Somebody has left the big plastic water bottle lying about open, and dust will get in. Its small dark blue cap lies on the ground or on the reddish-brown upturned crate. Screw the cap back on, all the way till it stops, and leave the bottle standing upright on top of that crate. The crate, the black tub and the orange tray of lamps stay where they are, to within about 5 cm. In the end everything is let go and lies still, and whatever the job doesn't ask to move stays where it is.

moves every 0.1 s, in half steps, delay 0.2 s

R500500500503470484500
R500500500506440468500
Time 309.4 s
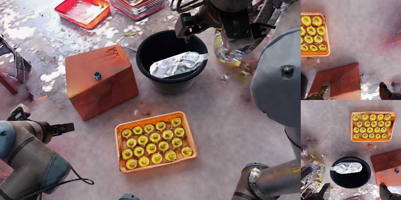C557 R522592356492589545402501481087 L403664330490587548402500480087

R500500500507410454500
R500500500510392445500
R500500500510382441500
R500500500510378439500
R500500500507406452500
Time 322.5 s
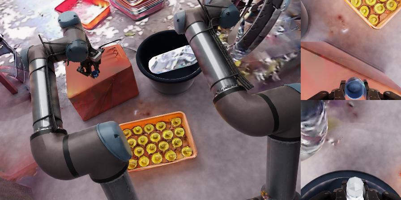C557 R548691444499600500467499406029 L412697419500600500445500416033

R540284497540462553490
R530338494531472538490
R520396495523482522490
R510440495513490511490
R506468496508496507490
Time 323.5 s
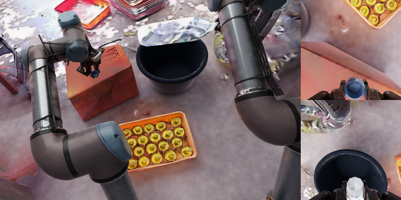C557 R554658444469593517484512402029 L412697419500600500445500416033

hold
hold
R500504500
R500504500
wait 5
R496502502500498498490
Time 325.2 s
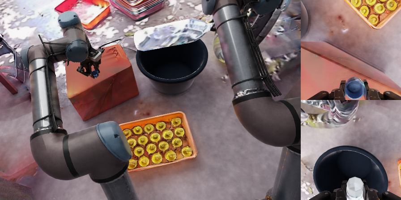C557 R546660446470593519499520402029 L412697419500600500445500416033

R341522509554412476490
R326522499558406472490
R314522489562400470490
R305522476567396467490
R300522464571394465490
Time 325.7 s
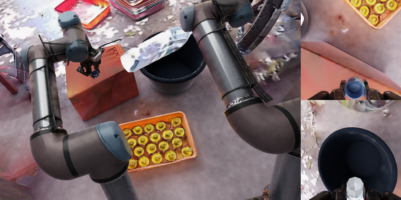C557 R523664448470590531543541420029 L412697419500600500445500416033

R299520449573392463490
R300518436575394463490
R307516422575396463490
R316514409577400463490
R327512399577404463490
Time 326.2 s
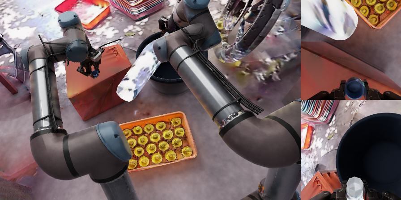C557 R493668441465582545583549474029 L412697419500600500445500416033

R341510390575410465490
R356508387573418467490
R374506385570424469490
R390504388566432471490
R407502393560440474490
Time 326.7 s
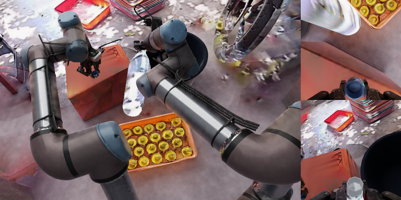C557 R468670426455570555589531533029 L412697419500600500445500416033

R425500402554448478490
R440498415545458481490
R455498433537468487490
R470496450527476490490
R482496469518486495490
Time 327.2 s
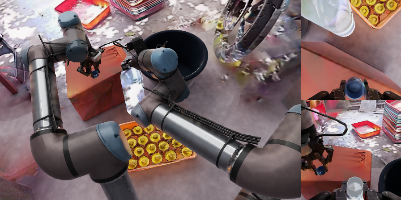C557 R456671411446560560577507563029 L412697419500600500445500416033

R489496481510492497490
R495496492506496498490
R498496496
R500496498
R500496500
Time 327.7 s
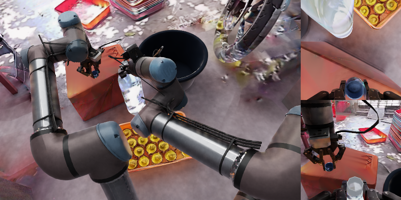C557 R453671407444557560574500568029 L412697419500600500445500416033

R500496500
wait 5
R500512500
R500524500
R500534500
R500536500
R500532500
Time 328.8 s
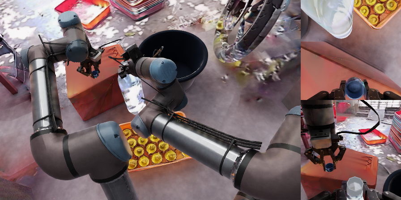C557 R453671407444556561573500568029 L412697419500600500445500416033

R500528500
R500522500
R500516500
R500512500
R500510500
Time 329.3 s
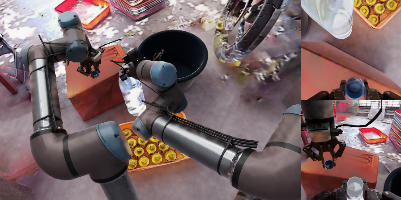C557 R453675407444556561573500568029 L412697419500600500445500416033

R500508500498500500540
R500508500498500500540
R500506500498500500540
R500504502500500500540
R502504502500500500540
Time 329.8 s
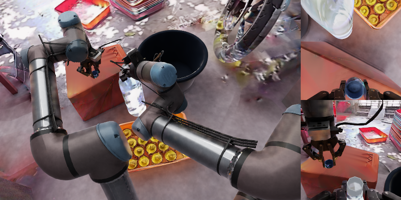C557 R453676407444556561573500568034 L412697419500600500445500416033

R502502502500500500537
R502500502500500500521
R500498500500500500519
R500498500500500500516
R500498500500500500505
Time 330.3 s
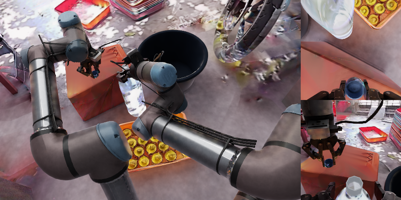C557 R453676407444557560573500568083 L412697419500600500445500416033

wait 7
R502488496
R507476492
R509466489
R511460487
R511456485
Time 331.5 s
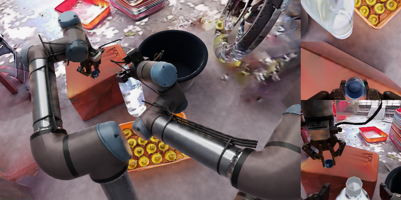C557 R454675407444557560573500568088 L412697419500600500445500416033

R511456485
R511454485
R511456485
R507468488
R505478492
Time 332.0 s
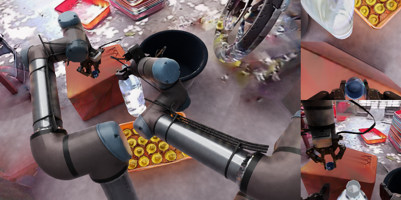C557 R456668405444557560573500568088 L412697419500600500445500416033

R502488494
R500494496
hold
hold
hold
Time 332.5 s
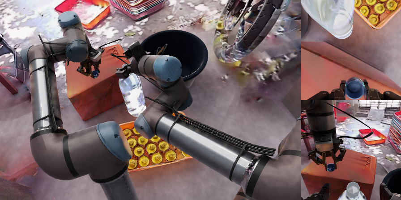C557 R457665404444557560573500568088 L412697419500600500445500416033

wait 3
R500500502
R498496502496502500500
R498492502490502501500
R498484504484504503500
R498478502476506504500
R502470502468510506500
R504464500459514507500
R508456495453516509500
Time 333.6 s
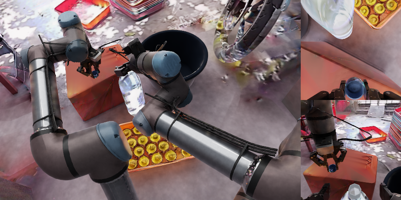C557 R456663404444560557575506566088 L412697419500600500445500416033

R515448489447520508500
R521440481441522510500
R530432474437526510500
R539424465431530509500
R547416453429532509500
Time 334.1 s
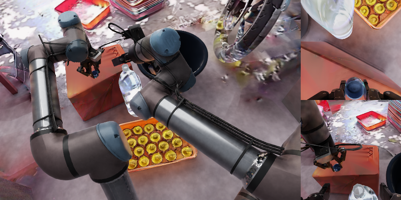C557 R457655402446571545580526555088 L412697419500600500445500416033

R556410442425536509500
R565404432425538507500
R572400421423542507500
R577396411423544505500
R581396404424544503500
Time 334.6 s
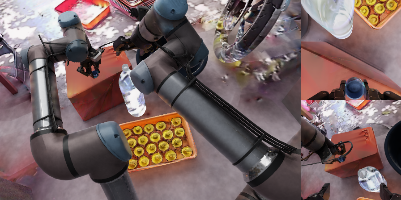C557 R465641394448582525585546526088 L412697419500600500445500416033

R584396396426546503500
R586398392428544501500
R584400390432544499500
R580404391436542497500
R576412395440540498500
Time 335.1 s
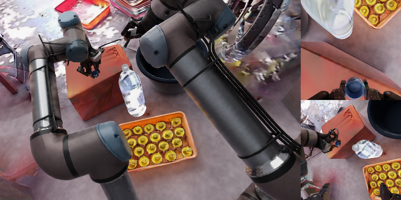C557 R477625379450587503586550487088 L412697419500600500445500416033

R569420401446536498500
R561430410452534497500
R552440422458528497500
R541452437466522498500
R529466456476516498500
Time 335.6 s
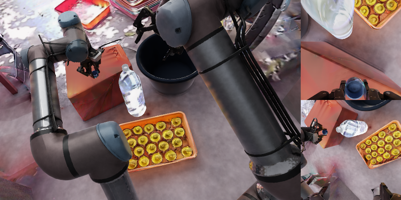C557 R488612363451586488581540458088 L412697419500600500445500416033

R520480473484510499500
R511490487492506499500
R506496494
hold
hold
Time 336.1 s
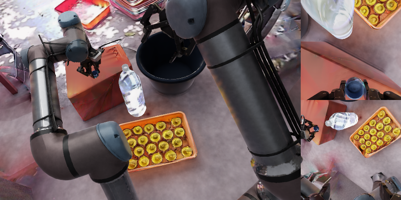C557 R492608358450585483578535449088 L412697419500600500445500416033

L500500502
L497500508502496500490
L493502516506494500490
L488502527512490501490
L483502541518488501490
L476502550524484502490
L471498562530480502490
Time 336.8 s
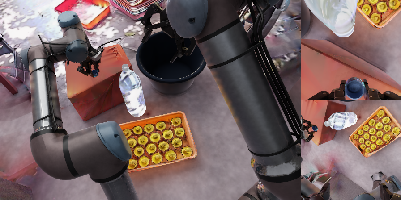C557 R492608358450585482578535448088 L411697421500600504448503415033

L467492570536478503490
L464484578542476503490
L460478583546472501490
L456472587550470502490
L454464589554470500490
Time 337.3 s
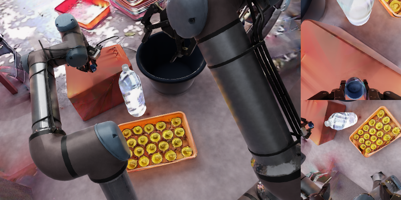C557 R492608358450585483578535448088 L406697432497598521457517411033

L452456589558468498490
L452446585560470498490
L450438581564470497490
L453428573567470495490
L453418565569470493490
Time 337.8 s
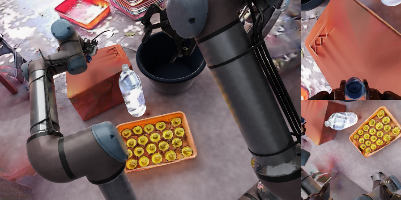C557 R492608358450585483578535448088 L399691445492588547471543415033

L456410553571472491490
L461402541573474491490
L464396529573478491490
L471392516573480489490
L476388502573484489490
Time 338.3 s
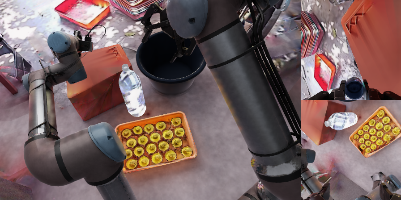C557 R492608358450585483578535448088 L392679455485566574485573433033

L483386487573486489490
L490386473573490489490
L497388462571492491490
L504392450569496491490
L510396439567498491490
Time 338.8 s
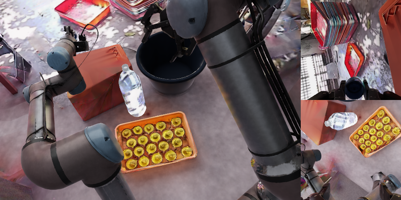C557 R492608358450585483578535448088 L389662454482534592494593464033

L515402431565502493490
L522408423561504492490
L526414420557504494490
L528422416552506496490
L530430416548506497490
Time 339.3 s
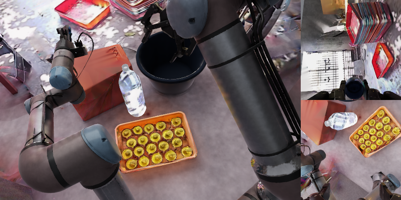C557 R492608358450585483578535448088 L391648445482503598499600497033

L532438416544508497490
L532448420540508499490
L531456426536508499490
L529462434532508500490
L526470444526506500490
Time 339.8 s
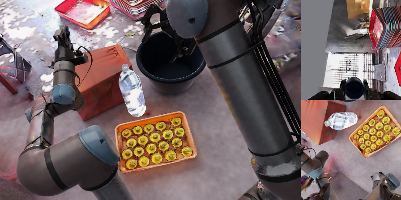C557 R492608358450585483578535448088 L395638433485480597500598521033

L521476453520506501490
L514482467514504501490
L510488479508502501490
L505492486
L503494492
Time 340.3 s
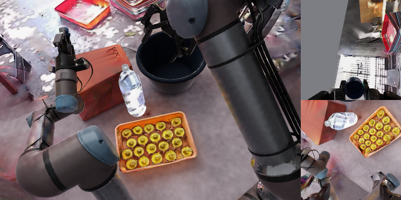C557 R492608358450585483578535448088 L399635426488469594501595532033

L502496494
L502496496
hold
hold
hold
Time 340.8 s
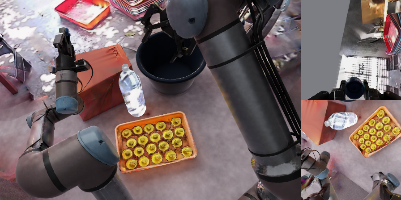C557 R492608358450585483578535448088 L399634425489468594501595533033

hold
L508496499504502500490
L535482488510508501490
L574460475522514504490
L624438455534524506490
L672418428546534507490
L712406397557544510490
L675424410548536507490
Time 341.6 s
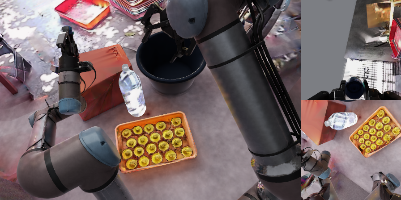C557 R492608358450585483578535448088 L409628422495458591502591542033

L697426386551542510490
L713432359557548512490
L673450382545540509490
L691454355553546512490
L701466332557550512490
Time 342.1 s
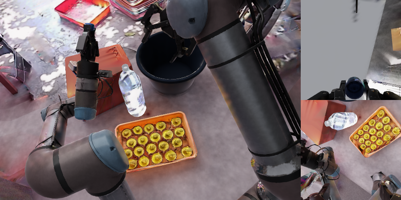C557 R492608358450585483578535448088 L440616405517435574510576565033

L658478363545540511490
L668488342549546512490
L665500331549546514490
L663512321551548516490
L653520325549546516490
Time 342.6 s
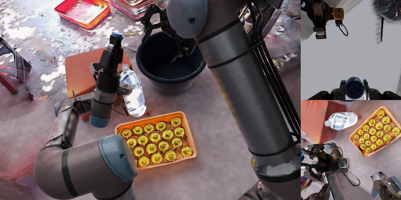C557 R492608358450585483578535448088 L466612382535420549523558578033

L627526347543540513490
L595524382531530510490
L560518424522520508490
L533512456512512505490
L518506477506506502490
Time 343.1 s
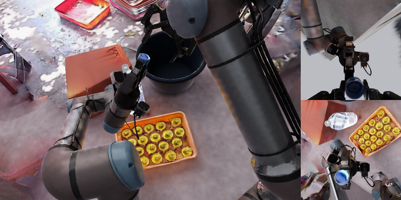C557 R492608358450585483578535448088 L485614359548415521536541583033

L509504491
L504502496
hold
hold
hold
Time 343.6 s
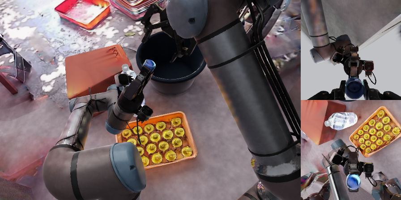C557 R492608358450585483578535448088 L488615356550415518538540584033

hold
R494506498500500500468
R490512495500500500468
R486518493500500500468
R487520491
R487520491500500500481
R487518491
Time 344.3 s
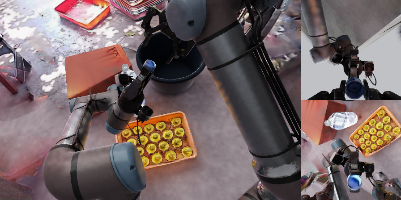C557 R491609357450585483578535448060 L488615356550415518538540584033

R488518493
R488516493
R490516495
R492514495
R492514495
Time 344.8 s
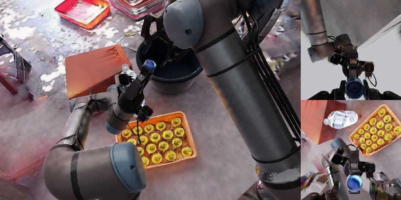C557 R489612356450585483578535448056 L488615357550415518538540583033

R494512498
R494512498
R494510498
R494510498
R496508498
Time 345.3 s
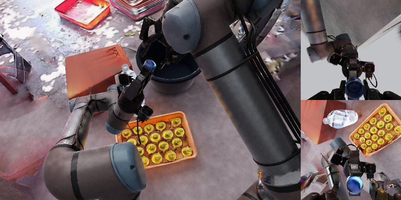C557 R488614356450585483578535448056 L488615357550415518538540583033

R496508498
R496508498
R496508498
R496508498
R496508498
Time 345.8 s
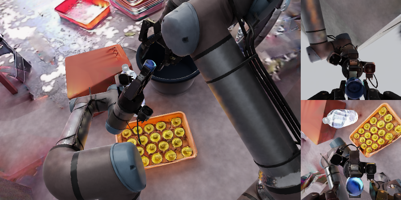C557 R487615356450585483578535448056 L488615357549415518538540583033

R496508498
R496508498
R496508498
R496506498
R498504498
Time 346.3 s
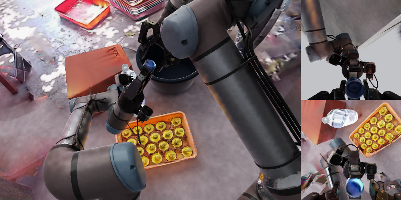C557 R487616356450585483578535448056 L488615357549415518538540583033

hold
R500502498500500500460
R500502498500500500460
R500502500500500500460
R500500500
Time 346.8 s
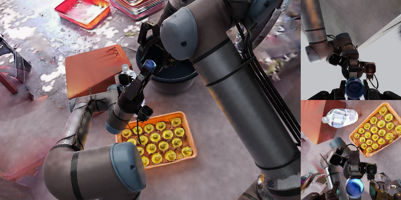C557 R486616355450585483578535448056 L488615357549415518538540583033

R500500500500500500460
R500500500498500500467
R500500500498500500467
R500500500498500500468
hold
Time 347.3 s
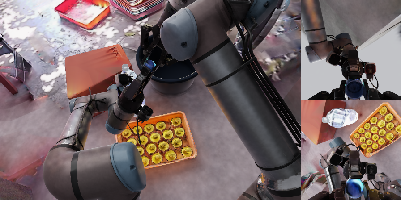C557 R486617355450585483578535448033 L488615357550415518538540584033

hold
hold
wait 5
L500500500500500500540
L500500500500500500540
L500500500500500500540
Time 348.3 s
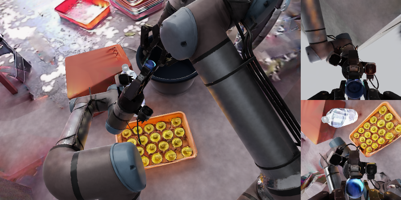C557 R486616355450585482578535448033 L488615357550415518538540584033

L500500500500500500540
L500500500500500500540
L500500500500500500532
L500500500500500500518
L500500500500500500514
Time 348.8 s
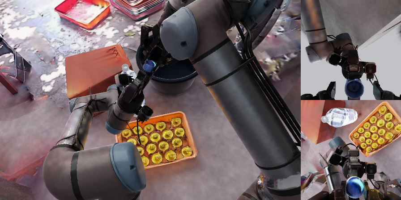C557 R486616355450585482578535448033 L488615357549415518538540584072

L500500500500500500508
hold
hold
hold
hold
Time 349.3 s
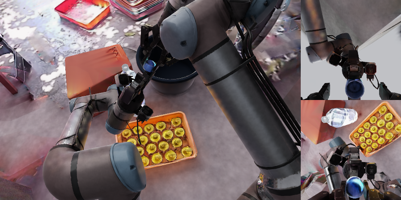C557 R486616355450585482578535448033 L488615357549415518538540584087

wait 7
L498502506494502500500
L488506523478508494500
L472516550457514485500
L452534581430524475500
L432558609403530461500
L414592634382536445500
L397630649365538430500
L387674650354538415500
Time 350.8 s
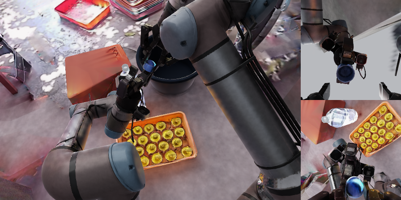C557 R486616355450585482578535448033 L481620367543419540552559562087

L382716640351534403500
L408680602385522422500
L412704580388516416500
L418720558394508414500
L421738540392504410500
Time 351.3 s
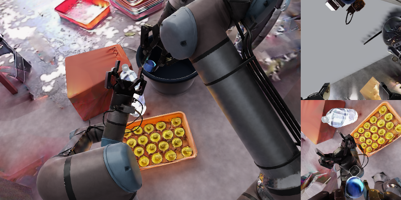C557 R486617355450585482578535448033 L465645388525450583584554507087

L428740521398498412500
L442716504413494422500
L458668493434494441500
L473612490457494461500
L485566491476496476500
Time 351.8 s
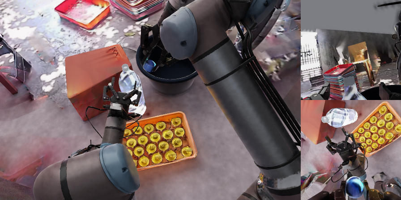C557 R486617355450585482578535448033 L455679393512490599599511489087

L492534493487498487500
L496516496494500494500
L498508498
hold
hold
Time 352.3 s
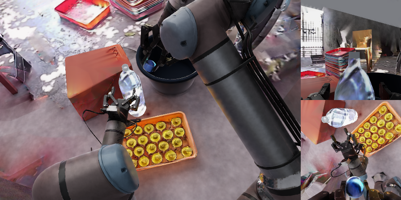C557 R486617355450585482578535448033 L453687392510500599599500490087

hold
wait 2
L503498512
L504500524
L507498537
L509498543
